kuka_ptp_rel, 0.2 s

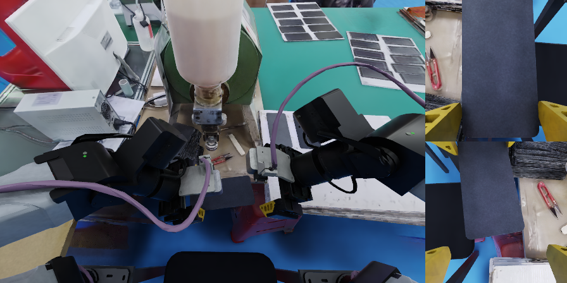R joints 31 74 60 -56 -28 -53, 199 -102 172, 3 56 -83, 100 -2 2, 90. L joints -46 77 55 -39 19 33, 183 43 142, 8 -55 -83, -99 -12 -1, 71. Camera 58 5 561, 54 2 -84, 2 -100 -1

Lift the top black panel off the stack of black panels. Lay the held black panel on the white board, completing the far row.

R: PTP_REL {A1 0.63, A2 0.19, A3 0.43, A4 -0.30, A5 0.00, A6 -0.04}
R: GRIP(90.5)
L: PTP_REL {A1 -0.11, A2 0.57, A3 0.45, A4 -0.08, A5 0.20, A6 0.48}
L: GRIP(64.4)
